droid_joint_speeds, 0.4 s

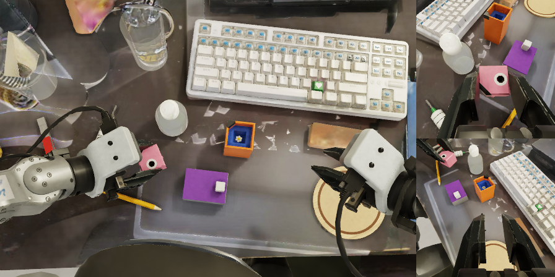R joints 3 -78 -2 -32 53 27 37, 225 -137 144, 35 69 -63, 89 -45 0, 21. L joints -56 95 -94 -32 -57 -6 -2, 209 100 80, 40 -68 -61, -86 -51 1, 35. Camera 100 0 729, 23 3 -97, 14 -99 0

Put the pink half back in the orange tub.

[0.00, 0.00, 0.00, 0.00, 0.00, 0.00, 0.00, 0.74, -0.38, -0.37, 0.14, 0.02, 0.01, 0.43, -0.41, 1.00]
